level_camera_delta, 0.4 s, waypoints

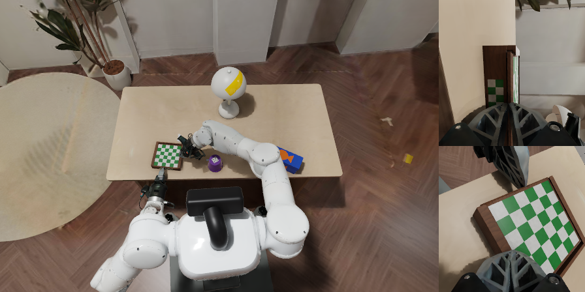R -195 1205 589, -57 82 -6, -70 -45 55, 0. L -277 1224 520, 9 10 99, 2 -100 10, 0. Camera 1251, 0 88 47, 100 0 0

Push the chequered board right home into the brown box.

R502503499500500499500 L503501504500500499500
